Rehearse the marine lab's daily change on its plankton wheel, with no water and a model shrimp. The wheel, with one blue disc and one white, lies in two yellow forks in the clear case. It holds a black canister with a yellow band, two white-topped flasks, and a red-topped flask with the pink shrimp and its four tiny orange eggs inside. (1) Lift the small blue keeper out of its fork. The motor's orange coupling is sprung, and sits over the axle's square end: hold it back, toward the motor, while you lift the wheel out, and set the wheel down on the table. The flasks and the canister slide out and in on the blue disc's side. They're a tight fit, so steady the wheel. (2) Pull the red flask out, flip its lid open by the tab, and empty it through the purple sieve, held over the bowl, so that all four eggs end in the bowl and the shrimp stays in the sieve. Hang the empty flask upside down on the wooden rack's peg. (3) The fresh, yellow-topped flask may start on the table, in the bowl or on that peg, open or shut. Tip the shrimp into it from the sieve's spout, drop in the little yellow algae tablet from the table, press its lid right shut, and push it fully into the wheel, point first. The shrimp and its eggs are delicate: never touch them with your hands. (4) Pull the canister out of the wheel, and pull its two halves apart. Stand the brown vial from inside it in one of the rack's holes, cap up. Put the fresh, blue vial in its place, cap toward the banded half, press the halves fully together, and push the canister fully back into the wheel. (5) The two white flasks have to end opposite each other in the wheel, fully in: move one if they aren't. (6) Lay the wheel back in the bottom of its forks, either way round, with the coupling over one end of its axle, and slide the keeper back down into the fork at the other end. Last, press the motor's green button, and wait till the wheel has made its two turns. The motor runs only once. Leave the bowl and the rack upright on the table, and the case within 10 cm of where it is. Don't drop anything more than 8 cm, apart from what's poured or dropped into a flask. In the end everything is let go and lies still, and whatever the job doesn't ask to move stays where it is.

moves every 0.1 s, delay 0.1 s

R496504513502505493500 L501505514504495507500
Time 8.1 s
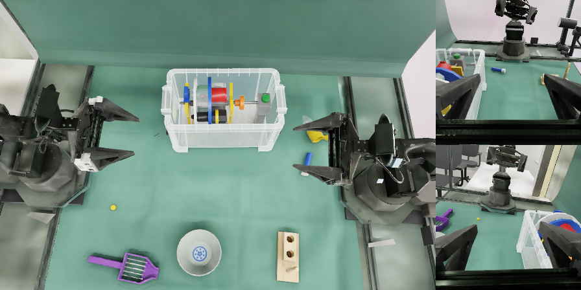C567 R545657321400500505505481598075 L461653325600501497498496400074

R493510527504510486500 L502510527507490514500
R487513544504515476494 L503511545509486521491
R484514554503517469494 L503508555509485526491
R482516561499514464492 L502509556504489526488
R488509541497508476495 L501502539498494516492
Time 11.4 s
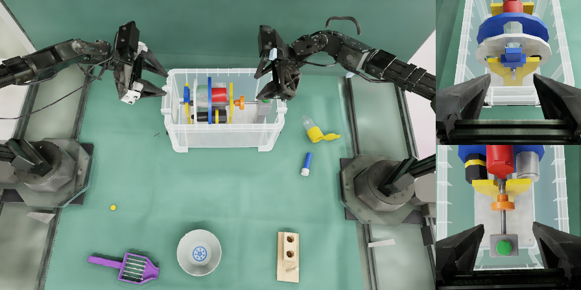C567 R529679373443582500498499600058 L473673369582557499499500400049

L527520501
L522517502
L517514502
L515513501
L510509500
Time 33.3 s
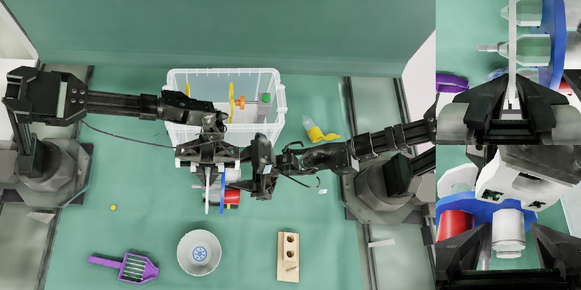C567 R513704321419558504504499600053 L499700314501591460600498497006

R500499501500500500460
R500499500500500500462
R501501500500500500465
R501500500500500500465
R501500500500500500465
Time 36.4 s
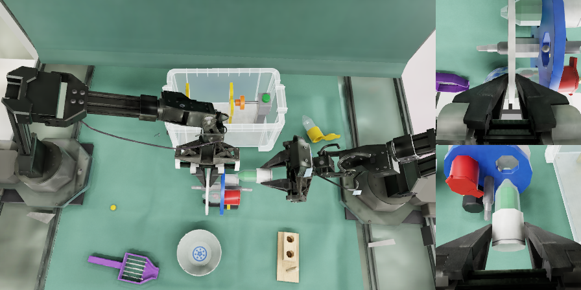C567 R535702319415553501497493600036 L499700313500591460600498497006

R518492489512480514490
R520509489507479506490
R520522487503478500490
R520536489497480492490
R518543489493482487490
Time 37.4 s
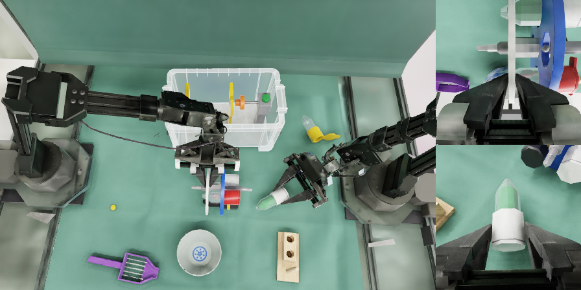C567 R547722310426555461452498588036 L499700313500591460600498497006

R497514504
R498508504
R499505505
R501505504501502498490
R501504505501502498490
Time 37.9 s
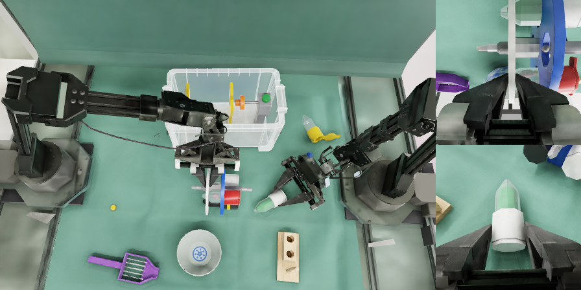C567 R546724310425553460452499588036 L499700313500591460600498497006

R502504505501502498517
R501504505501502498518
R501505504501502498515
R500502503
R500501503
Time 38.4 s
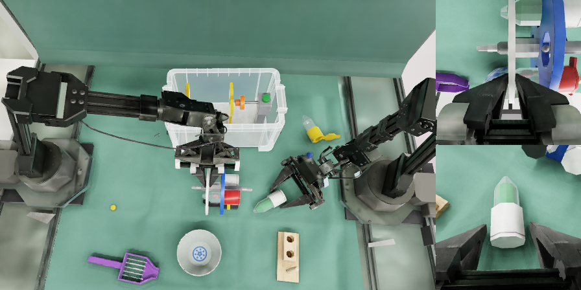C567 R546726311426555461453499588052 L499700313500591460600498497006

hold
hold
hold
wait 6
R511492505
R520485510
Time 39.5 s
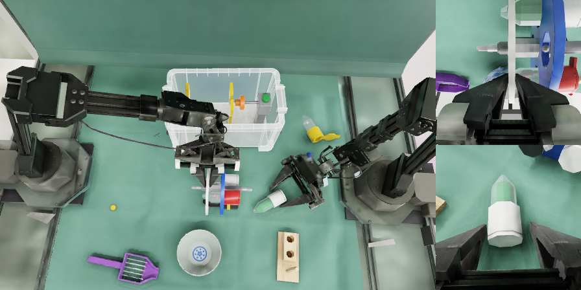C567 R547725311426555461453499588052 L499700313500591460600498497006

R511476507514496503500
R499472498527491506500
R487469485533489505500
R479468481532492504500
R472468482527498502500
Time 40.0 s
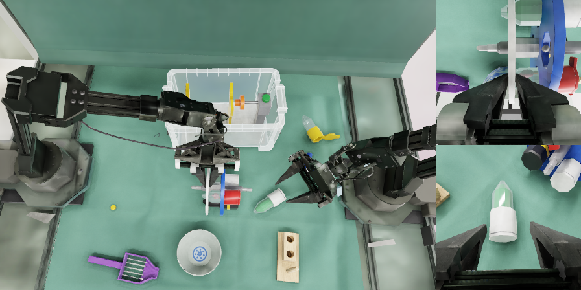C567 R547714311427563476446467577052 L499700313500591460600498497006

R470469483523503499500
R469471485520510496500
R469474484519514494500
R470477483518519491500
R470479483518522490500
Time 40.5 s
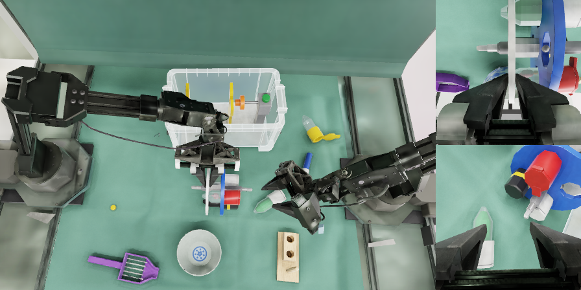C567 R535704305432573508451447569052 L499700313500591460600498497006

R471480483518527489500
R472480482518530489500
R473480482517535490500
R474479482516537491500
R475477482514539493500
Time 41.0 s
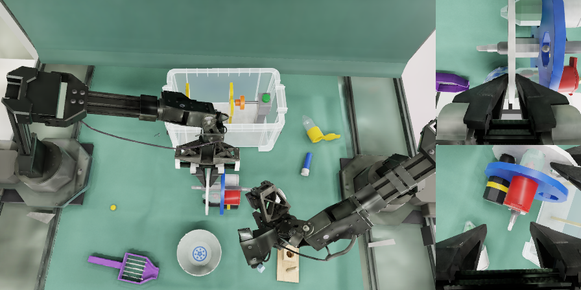C567 R523698299463576554472435571052 L499700313500591460600498497006

R477476482512541494500
R481482489508535496500
R485488496504529498500
R490495506501518501500
R494498511500509503500
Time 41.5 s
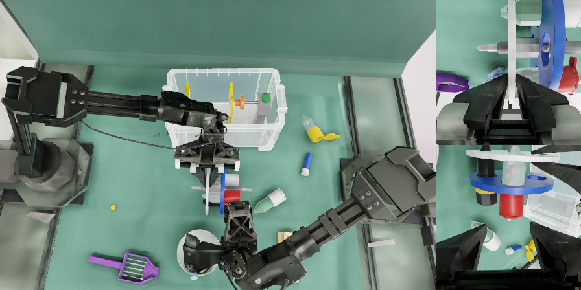C567 R516695296501569572498428569052 L499700313500591460600498497006

R496496507500503504500
R498494501500501503500
R499492500500501503500
R500492500
R500492500
R500491500500501503500
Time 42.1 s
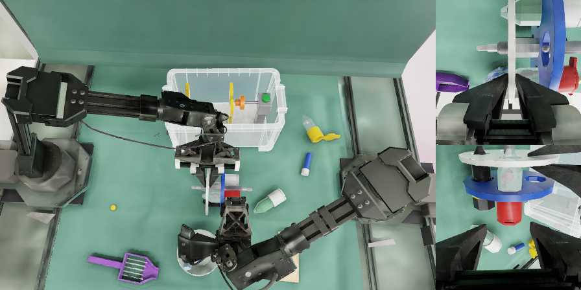C567 R515696297502570572500428570052 L499700313500591460600498497006

R500491500
R499492500
R499493500
R499494499
R499495499
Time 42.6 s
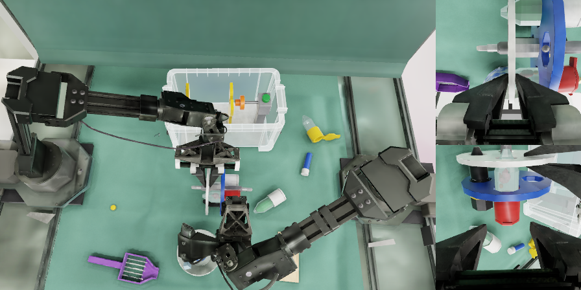C567 R515695298501570572502428570052 L499700313500591460600498497006

R500497499
hold
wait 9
R499509505501500499500
R498518512502501499500
R499523518
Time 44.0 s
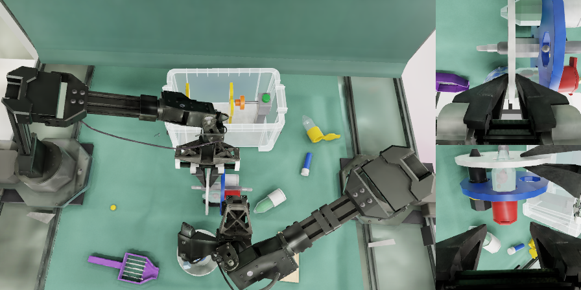C567 R514695298500570572503428570052 L499700313500591460600498497006

R500528523502501497500
R500526523502501497500
R501524521502501497500
R502522517502501497500
R503520515502500497500
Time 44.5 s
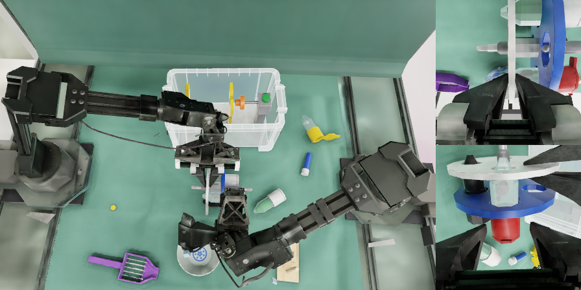C567 R514702305500569572504428569052 L499700313500591460600498497006

R502516511
R503512508
R503510507502501497500
R503510506501501497500
R503509505501501498460
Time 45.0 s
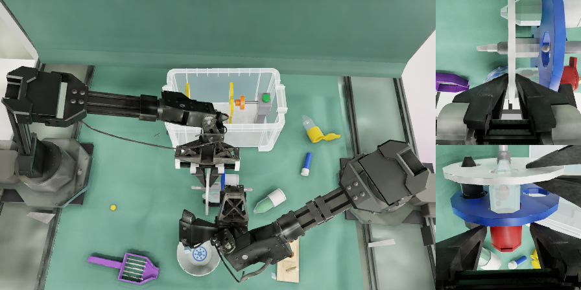C567 R514703306500569572503428569052 L499700313500591460600498497006

R503510505502501497460
R503509504501501497462
R502506504501501498465
R502506504501501498465
R502506504500501498465
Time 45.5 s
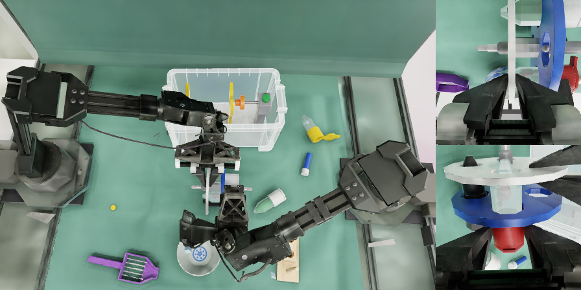C567 R514704307500569573503427569036 L499700314500591460600498497006

R508506504
R514506504
R517505504
R518505503
R513504502
R509503501
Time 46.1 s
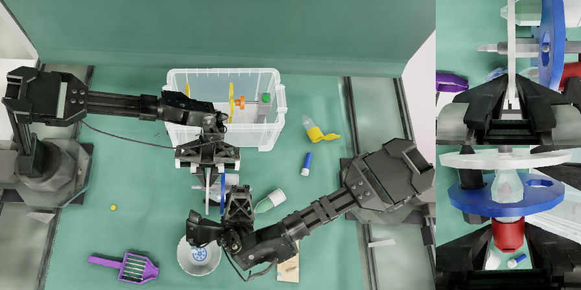C567 R518705307500568573502427568036 L499700314500591460600498497006

R506503501
R504503501
R504503501500501499514
R504503501500501499511
R504503501500501498509
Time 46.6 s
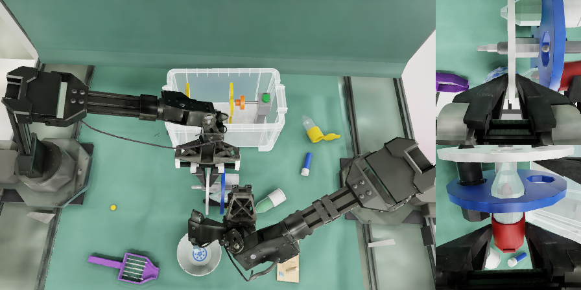C567 R519705307501568573502427568041 L499700314500591460600498497006

hold
hold
hold
R495499498
R491499498
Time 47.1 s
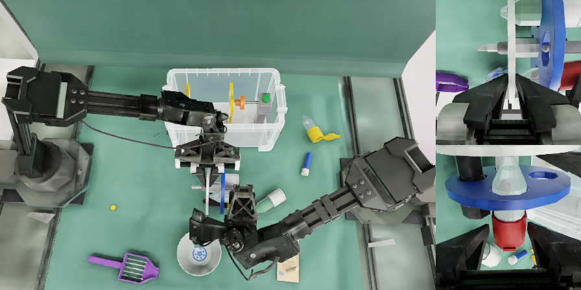C567 R520706308502568573502427568046 L499700314500591460600498497006

R488498497
R488497498
R491497499
R494498499
R497498499
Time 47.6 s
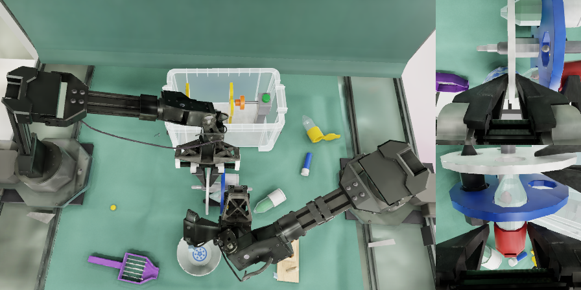C567 R517706307503568573502427568046 L499700314500591460600498497006

R497498499
R497498499500499501460
R497498499500499501460
R497498499500499501464
R498498500500499501464
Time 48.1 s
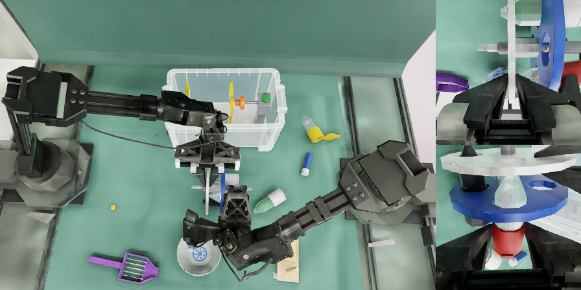C567 R517706307503568573502427568037 L499700314500591460600498497006

R498498499500499501464
R511499500
R525499500
R534499501
R538499499
R532500500
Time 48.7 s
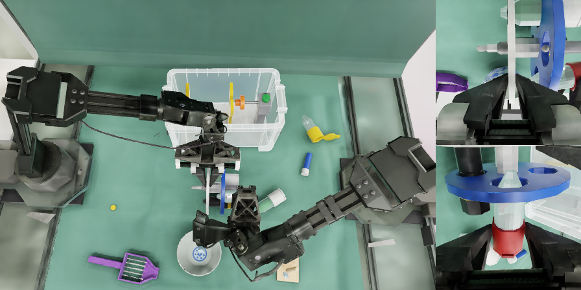C567 R524705307501568574502426568037 L499700313501591460600498498006

R526500499
R517499499
R511499500
R507499500
R506500500
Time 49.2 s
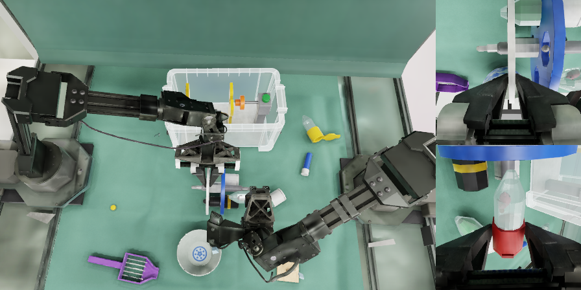C567 R529705307501568573502426568037 L499700313500591460600498497006

R506500499
R506501500
R505499499
R503499499
R502500499
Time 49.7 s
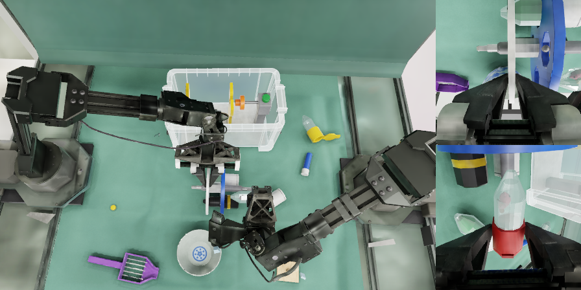C567 R530705307502568573502427568037 L499700313500591460600498497006

hold
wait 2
R497495499504491496490 L500500501500500500523
R494491497507481492490 L500501500500500500523
R493488494510473489490 L500487506500500500518
R493486494511471489490 L501473512
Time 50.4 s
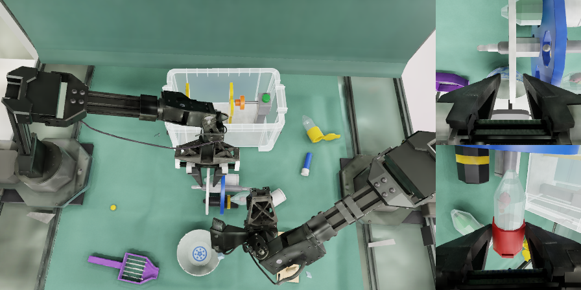C567 R529703306494564577484423562037 L498700313499591459600499496027

R493487494512471489490 L502463514504506492500
R493486495511471489490 L501459515507512485500
R494487494511471489490 L501466507512520477500
R494487495511471489490 L501474499515525473500
R494487494512471489490 L500482492516527471500
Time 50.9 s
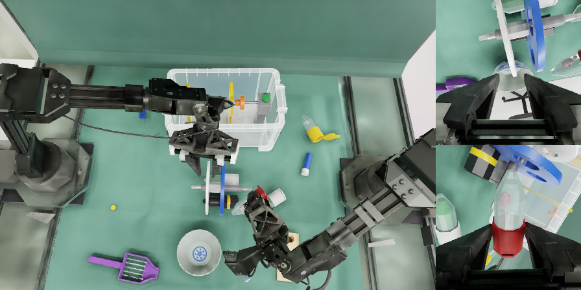C567 R527697303470555578447422534037 L499686316512594468593478472028

R494487494512471489490 L498485488516529471500
R494488494512471489490 L498486489517529471500
R495488494511471489490 L498486490517528471500
R495489495511471488490 L498486489516528471500
R494489494511471488490 L498486489516528471500
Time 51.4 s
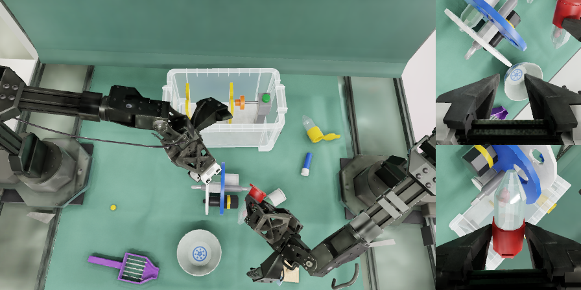C567 R525691301447550568427432494037 L497679309542588476552455428028

R493489493512471489490 L498487490516528471500
R493490493512471489490 L498487489515528471500
R491490493512471489490 L499489490514525473500
R490491493511471488490 L498490490512523476500
R489491495511472488490 L499492491510519479500
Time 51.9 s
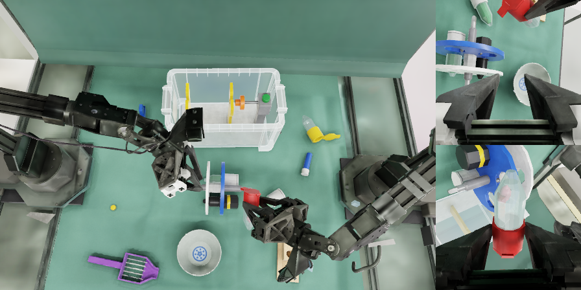C567 R523686298431551551428448454037 L495673305564571470499462408028

R487491496512472488490 L499493493509517481500
R486492494511472488490 L504498493506513485500
R485493494511473488490 L508504494504509489500
R483492493509475489490 L512509496501503495500
R481489492507476490490 L515516497
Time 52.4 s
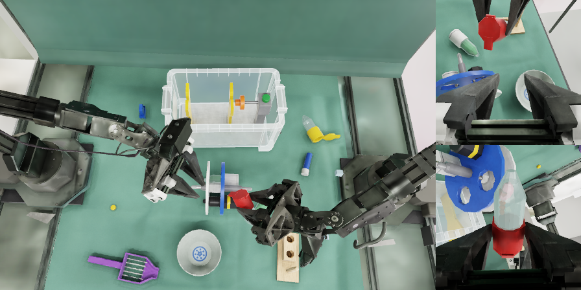C567 R518681296425560526451475416037 L496669300572555459465478409028

R481491493506481492490 L511515498
R482491494504484494490 L508509500
R488496495502491496490 L505505502
R491499497500496499490 L505505503
R494502498 L505505502
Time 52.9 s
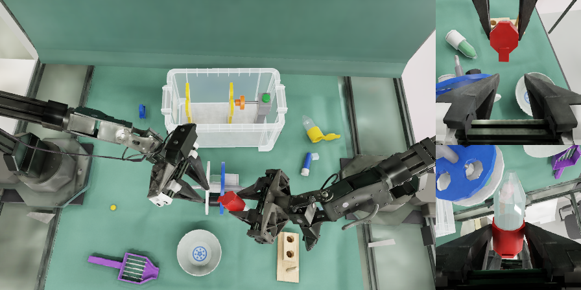C567 R514678294426566515468484407037 L498672298572556459466477409028

R494502499 L504504502
R495503499 L504502502
R495503499 L503500502
R495503500 L502499502
R496502500
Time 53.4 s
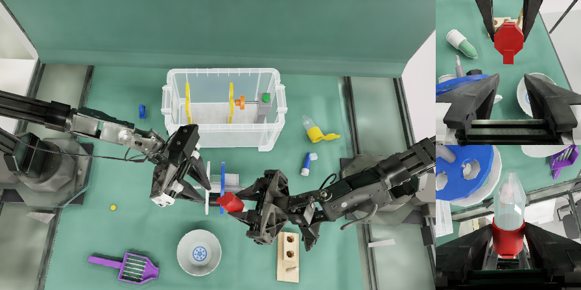C567 R513678294426565514469484406037 L499673299572556459466477409028

hold
hold
hold
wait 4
L505507499501501500500
L511514497503501501500
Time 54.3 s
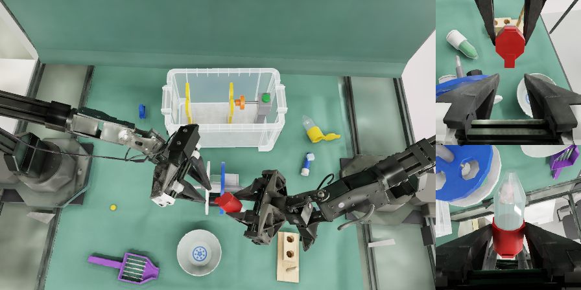C567 R512678294426566514469485406037 L499674299572556459466478409028

L514515494
L513512492
L511508489
L509506490
L505504493
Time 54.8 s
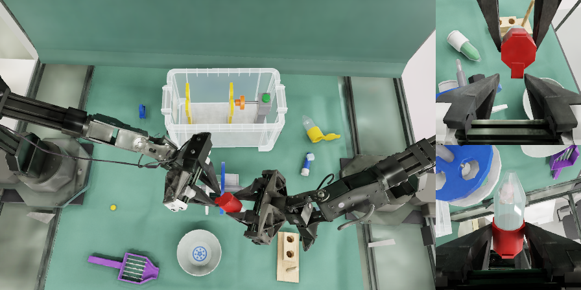C567 R512678294426566514469485406037 L505679297571558461467479408028

L502502494
L500499495
L499499495
L499499495500502499495
L499499495500502499495
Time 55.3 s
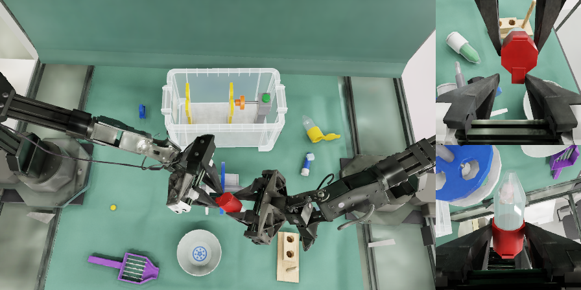C567 R512678294426566514469485406037 L506679297572558461466479408027

L499499496500501500493
L498500498500501500493
L499500499500500500493
L499500500499500500493
L499501500500500500493
